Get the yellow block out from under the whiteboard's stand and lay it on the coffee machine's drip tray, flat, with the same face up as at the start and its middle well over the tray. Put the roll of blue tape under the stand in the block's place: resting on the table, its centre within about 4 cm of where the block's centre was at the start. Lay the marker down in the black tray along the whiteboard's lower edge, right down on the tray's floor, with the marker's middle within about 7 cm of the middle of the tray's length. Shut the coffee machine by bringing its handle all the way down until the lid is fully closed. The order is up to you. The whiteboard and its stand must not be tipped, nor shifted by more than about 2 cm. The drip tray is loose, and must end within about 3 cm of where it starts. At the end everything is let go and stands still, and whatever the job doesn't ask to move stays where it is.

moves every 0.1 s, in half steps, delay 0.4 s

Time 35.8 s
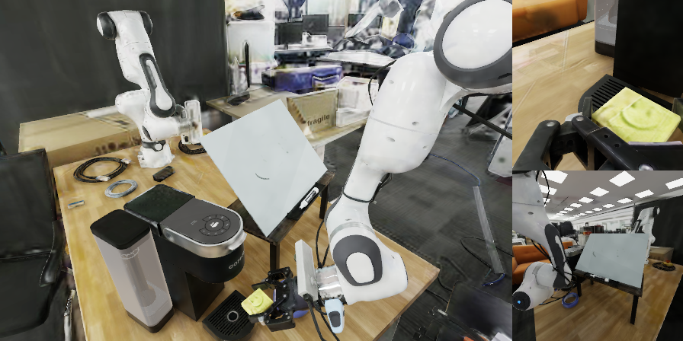C530 R488654353408538506507500600078e577514347

R478508501
R478508501
R478508501
R480506499
R486504499
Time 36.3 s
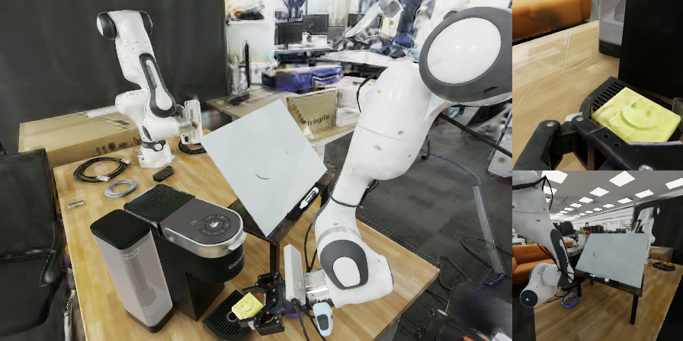C530 R483657352408538505505500600078e574518347

R490500499
R494498498
R496496498
R496496498
R496496498
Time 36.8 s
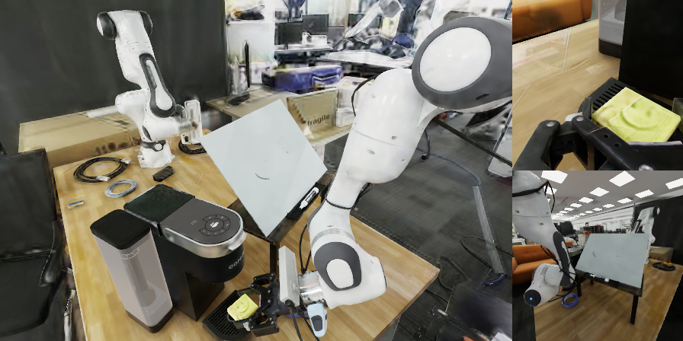C530 R480659353408538504504500600078e573520348

hold
hold
R502498504
R502498504
R502496502
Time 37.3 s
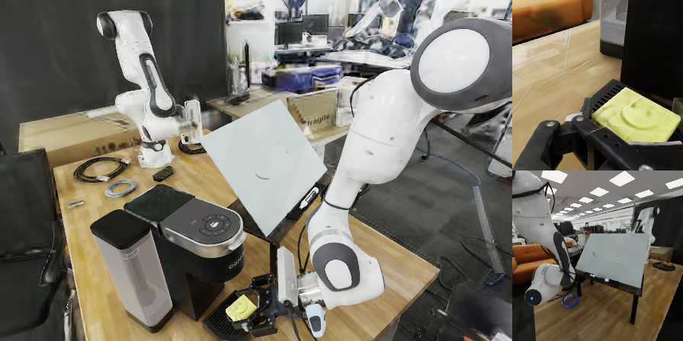C530 R479659352408538504504501600078e572521347

R502494500
R502494500
R498500502502500500490
R494508502
R486516505
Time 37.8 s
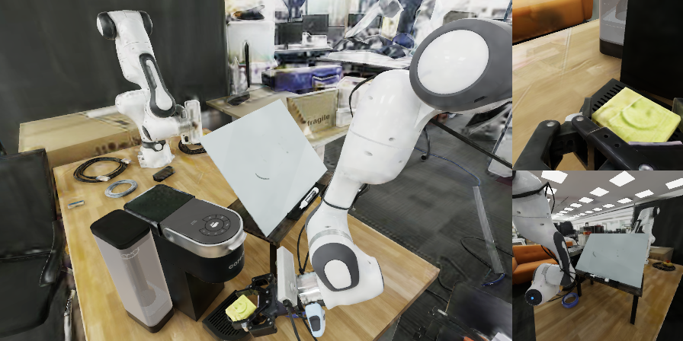C530 R479659352408538504504501600078e571521347

R480526505
R478530505502502500490
R480532503
R486526505
R492518504
R498512506504502500514
R500508508504502500511
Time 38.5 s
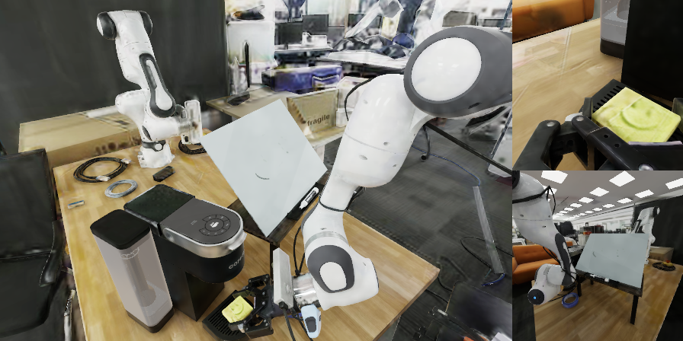C530 R477661352408538503503500600078e570522347

R500506508504502500511
R500504506504502500506
R500504504
R502504502
R502506502
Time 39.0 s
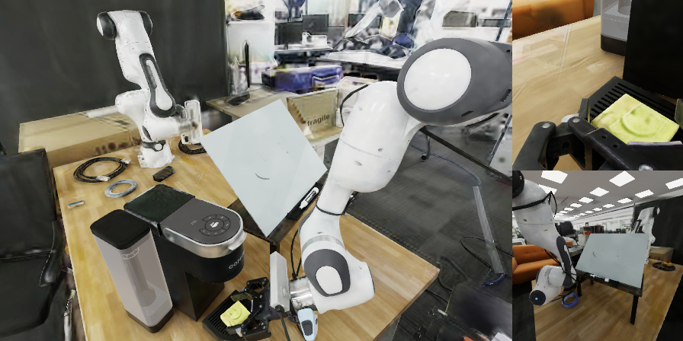C530 R475663352408538503504500600086e568525347

R502506502
R502506502
R502506502
R502504504
R520478503502502504500
R536452504500502508500
R566430500502502508500
R594412499502502508500
R612416502504506504475
R618424505504512502475
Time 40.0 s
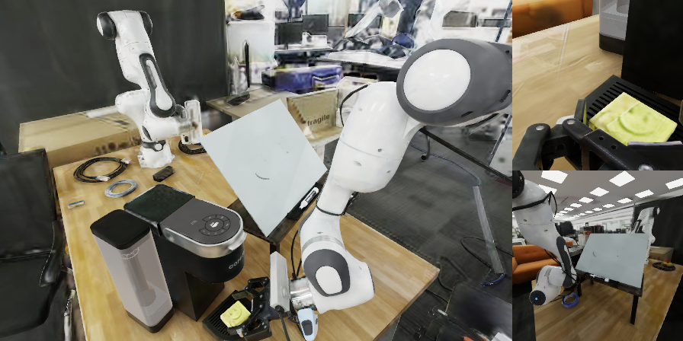C530 R476664353408538504504500600089e569524347

R616434506504516500478
R584446499504512502487
R582454499504514502477
R586456501504516502481
R598458505502520500484
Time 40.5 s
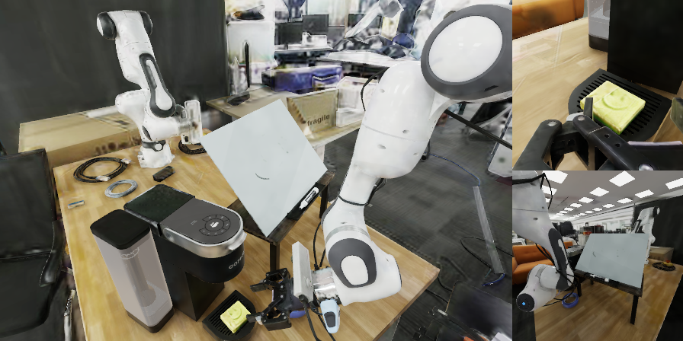C530 R490656355408539509509500600072e576516347

R582460503504516500493
R584464503502518500500
R586468503502518498500
R584472501502518498500
R560490503502514498500
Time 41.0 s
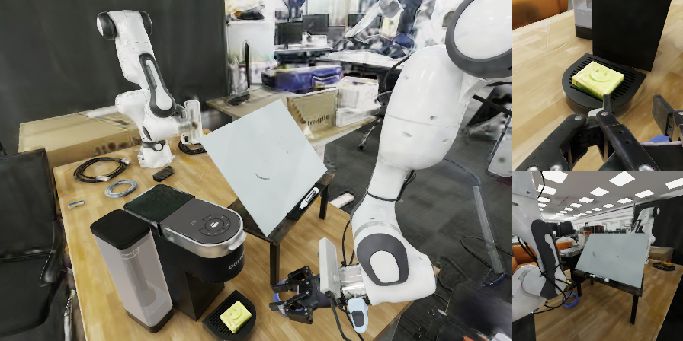C530 R505654357411542517518499598044e582509346

R534502504502512500500
R512512503502508502500
R502518502500506502500
R500518502
R492516502
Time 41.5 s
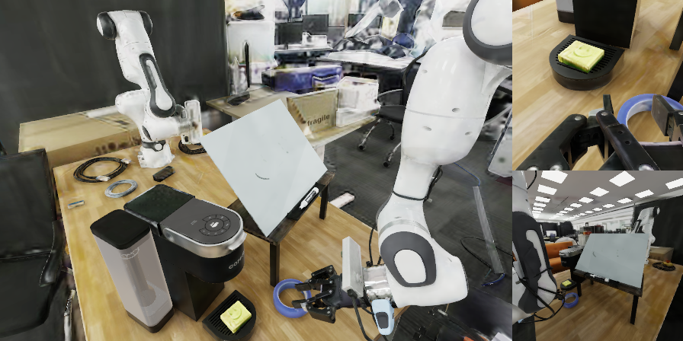C530 R518654358415547524527499596044e586505345

R488514505
R486514503
R484514503
R482514501
R482512501502500502500
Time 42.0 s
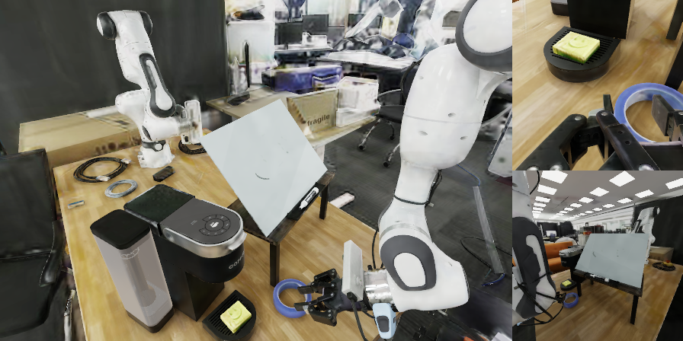C530 R519657358416548526529500596044e586508346

R486506499
R490502499
R494498498
R496498500
R498498500
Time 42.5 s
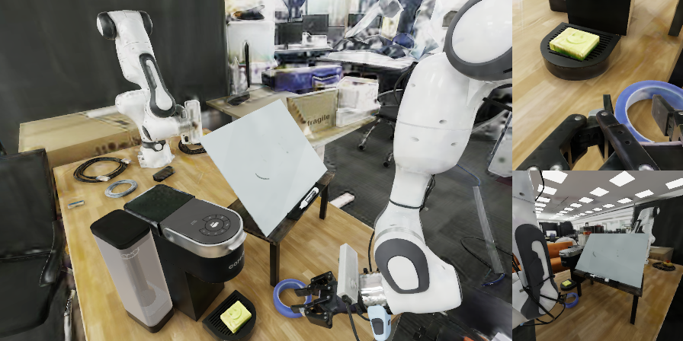C530 R518660359416548526530500596044e584510348

hold
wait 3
R498496498
R496496498
R496496498
R496496498
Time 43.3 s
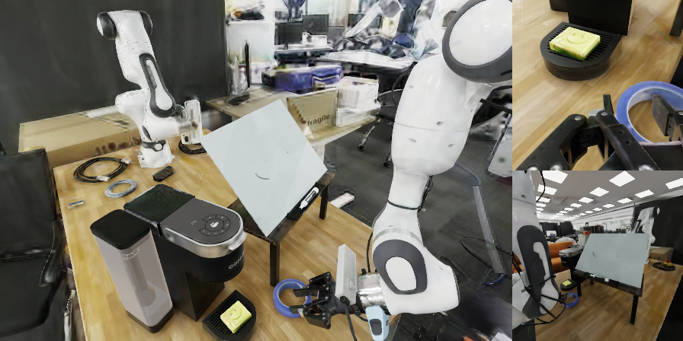C530 R517661359416548526529500596044e584511348

R488506501
R480516501
R470534504
R460546506
R462550506498500500500
R466548506
R478536503
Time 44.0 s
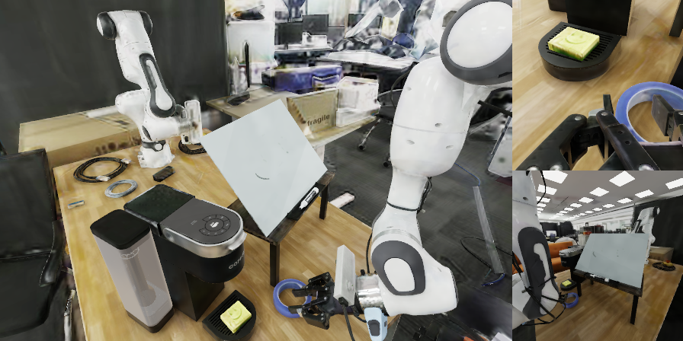C530 R516662359416548526530500595044e583513349

R488522503
R496510502
R498504502
R498500502500500498460
R500500502500500498460
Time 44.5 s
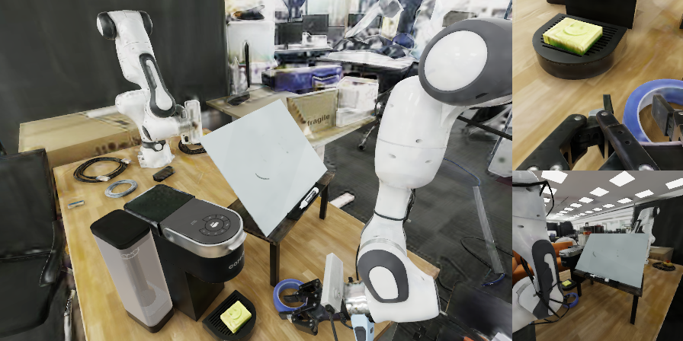C530 R510669360416547526530500595044e579519351

R500500500500498498460
R500500500500498498468
R500500500500498498477
R500500498500498498482
R500500498498498498482
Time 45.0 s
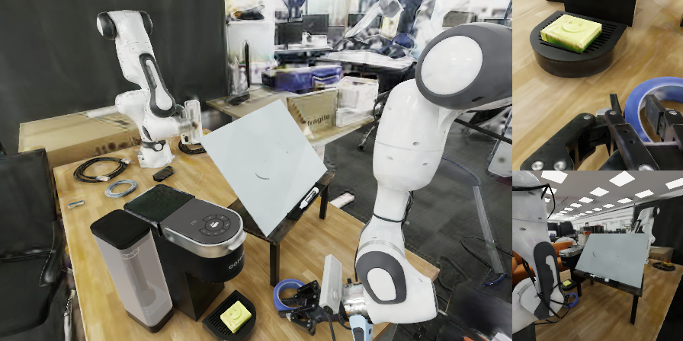C530 R510670360416547527530500595027e579521352

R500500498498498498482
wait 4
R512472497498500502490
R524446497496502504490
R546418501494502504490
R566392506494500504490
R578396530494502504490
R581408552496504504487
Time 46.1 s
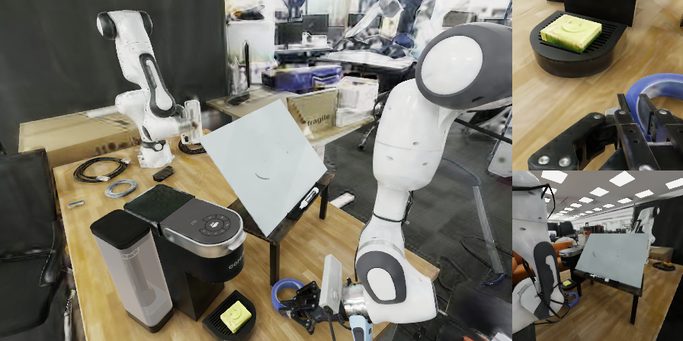C530 R510669360416547527530500595018e580520351

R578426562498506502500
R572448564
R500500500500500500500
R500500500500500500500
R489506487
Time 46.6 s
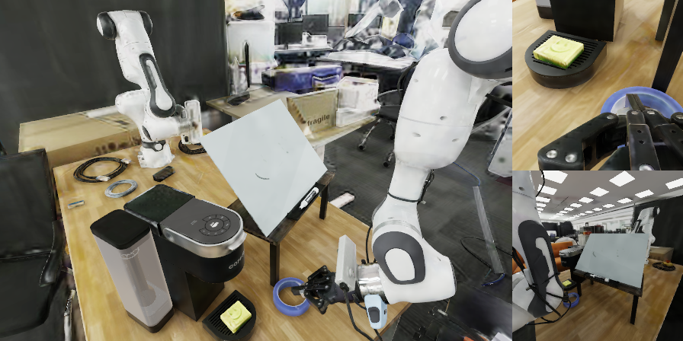C530 R519658366416547527532502595000e586509348

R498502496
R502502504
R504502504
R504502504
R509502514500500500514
